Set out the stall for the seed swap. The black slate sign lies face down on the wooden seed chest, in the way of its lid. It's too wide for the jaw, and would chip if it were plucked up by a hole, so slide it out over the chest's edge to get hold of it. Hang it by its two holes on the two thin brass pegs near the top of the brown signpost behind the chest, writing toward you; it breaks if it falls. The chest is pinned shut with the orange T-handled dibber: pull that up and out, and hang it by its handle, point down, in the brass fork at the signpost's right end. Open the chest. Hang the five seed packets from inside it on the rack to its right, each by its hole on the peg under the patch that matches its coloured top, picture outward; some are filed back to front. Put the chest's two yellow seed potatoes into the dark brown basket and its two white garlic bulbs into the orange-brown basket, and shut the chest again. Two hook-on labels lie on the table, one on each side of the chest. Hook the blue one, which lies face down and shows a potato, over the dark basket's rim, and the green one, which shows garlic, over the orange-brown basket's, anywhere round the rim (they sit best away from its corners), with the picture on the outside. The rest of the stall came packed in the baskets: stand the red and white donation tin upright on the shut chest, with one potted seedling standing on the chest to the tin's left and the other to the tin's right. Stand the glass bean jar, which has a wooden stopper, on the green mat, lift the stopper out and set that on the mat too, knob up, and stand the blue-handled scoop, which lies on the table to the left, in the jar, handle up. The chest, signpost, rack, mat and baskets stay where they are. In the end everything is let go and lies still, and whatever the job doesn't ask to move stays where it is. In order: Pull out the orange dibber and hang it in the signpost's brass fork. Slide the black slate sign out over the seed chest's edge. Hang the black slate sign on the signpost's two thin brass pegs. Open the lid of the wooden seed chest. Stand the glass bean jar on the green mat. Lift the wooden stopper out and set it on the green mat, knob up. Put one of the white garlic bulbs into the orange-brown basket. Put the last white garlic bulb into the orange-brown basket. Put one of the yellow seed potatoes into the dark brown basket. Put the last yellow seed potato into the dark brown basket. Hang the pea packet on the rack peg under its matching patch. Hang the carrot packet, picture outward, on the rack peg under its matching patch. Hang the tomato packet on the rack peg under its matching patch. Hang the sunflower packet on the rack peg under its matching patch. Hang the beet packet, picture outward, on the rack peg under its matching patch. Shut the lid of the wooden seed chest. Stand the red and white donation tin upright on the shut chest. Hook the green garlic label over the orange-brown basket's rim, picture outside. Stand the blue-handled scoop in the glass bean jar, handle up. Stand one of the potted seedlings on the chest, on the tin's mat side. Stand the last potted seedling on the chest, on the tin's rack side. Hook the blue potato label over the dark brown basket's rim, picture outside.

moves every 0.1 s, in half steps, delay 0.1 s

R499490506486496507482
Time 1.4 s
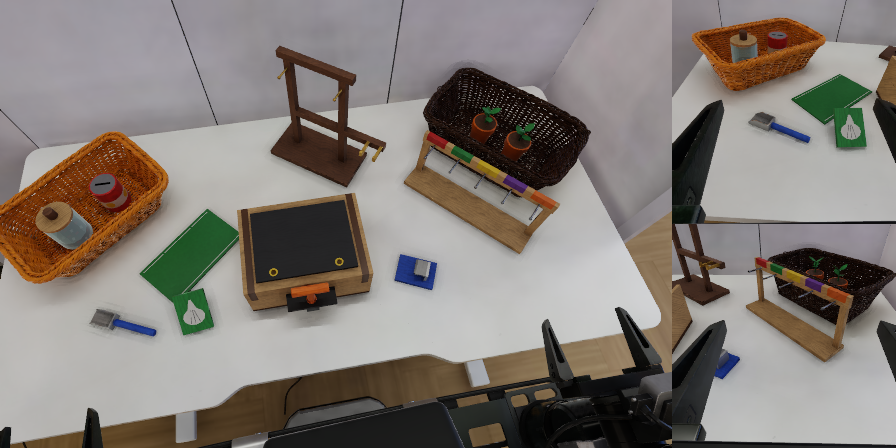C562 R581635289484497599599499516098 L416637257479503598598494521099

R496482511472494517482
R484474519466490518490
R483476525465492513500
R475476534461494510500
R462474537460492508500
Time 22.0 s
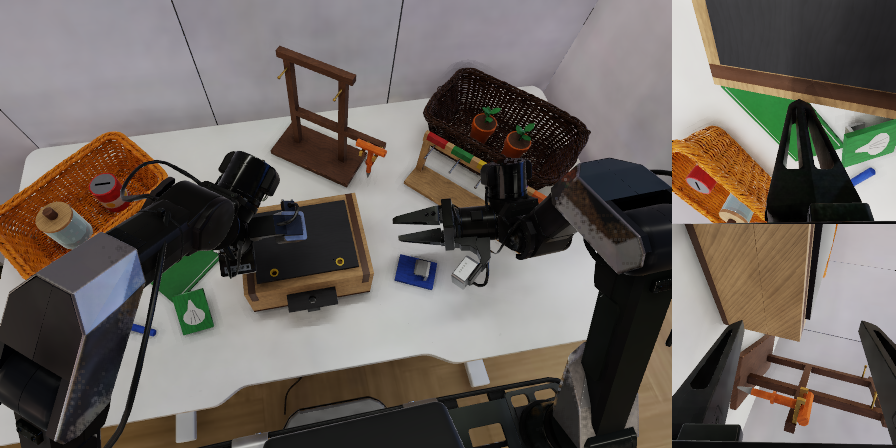C562 R527661333404526504473404495075 L462658325494594533516534407000

hold
R500502500498500500465 L500518498502498500500
R500502500498500500465 L501536496
R500500502500500500478 L499530496
L498516498
L502506500
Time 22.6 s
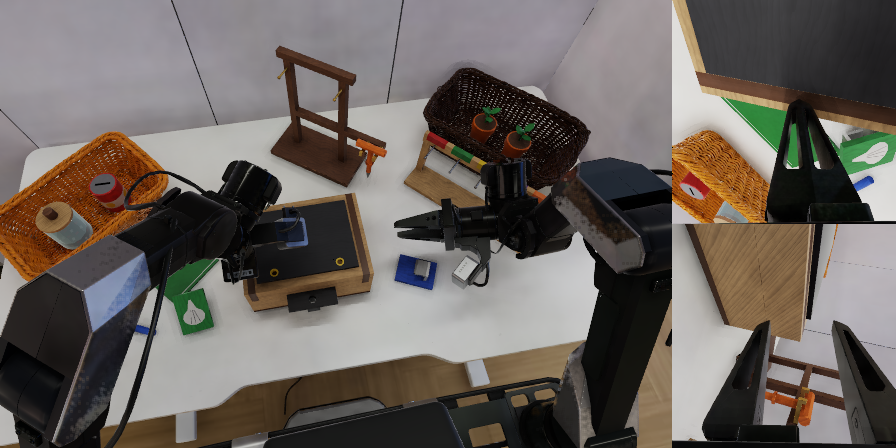C562 R527661333404526504473404495041 L462662325494594534517534408000

L506504501
L527504506
L547504510
L557504512
L551504510
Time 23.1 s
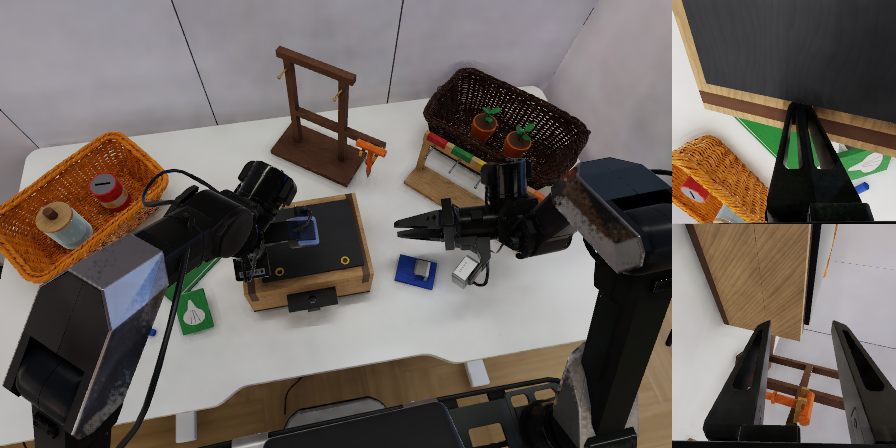C562 R527661333404526504473404495041 L467662325493594534517535408000

L541502510
L523502507
L519502506
L519502506
L521502506
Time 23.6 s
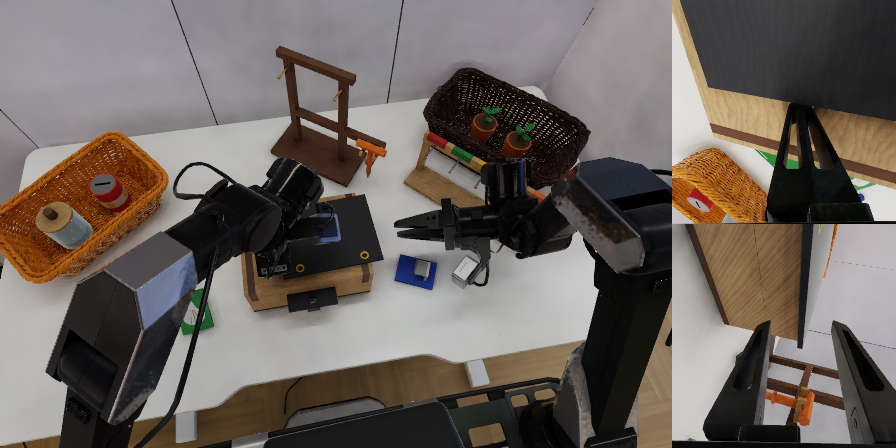C562 R527661333404526504473404495041 L475662327494594534517535408000

L520504504
L518504504
L518502504
L518502504
L511502504
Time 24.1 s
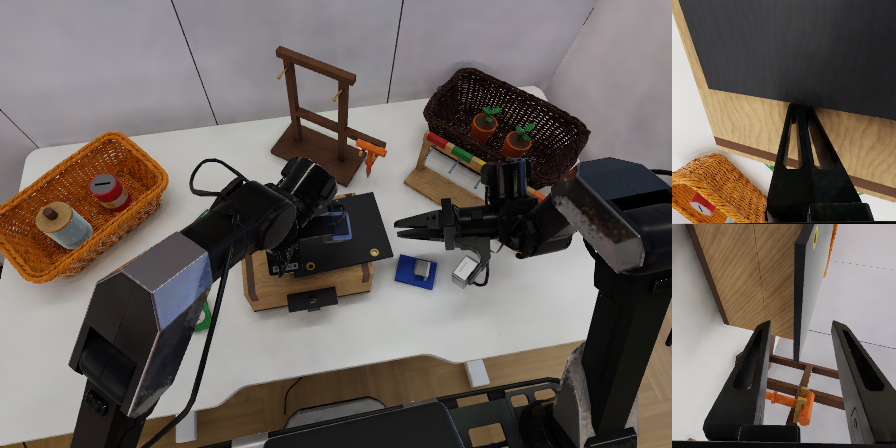C562 R527661333404526504474404495041 L479662328494594534517535408000

L507504504
L502504502
hold
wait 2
R481504504 L498490500
R466508507 L496480499
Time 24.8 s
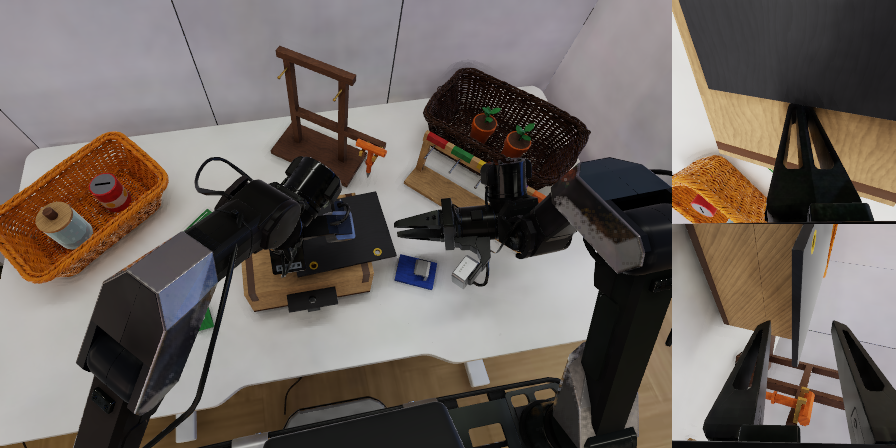C562 R527661333404526504474404496041 L480662328494594534517535408000

R462510505 L494474501
R469510502502498500500 L494478501
R475506503 L494480501
R479506504 L496482501
R481504504 L495484503
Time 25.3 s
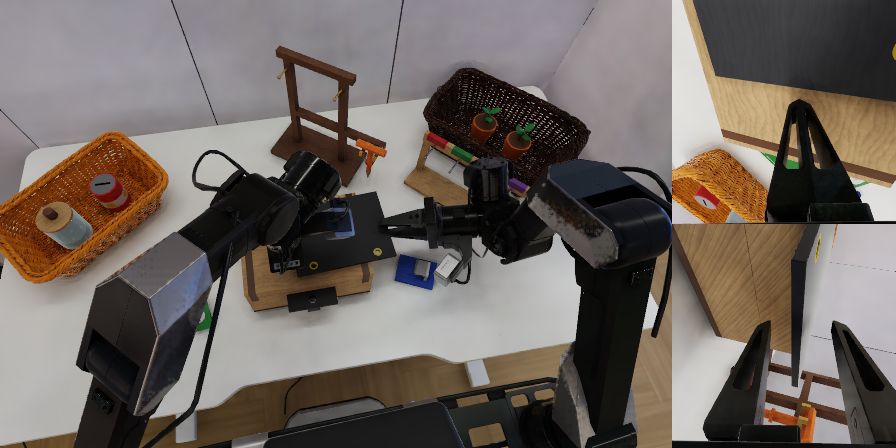C562 R520663334403525504474403495041 L479659327493594534517534408000

R483504505 L493486503
R483504503502498500500 L493486503
R483504503 L493486503
R487502503 L493488503
R493502503 L493492503
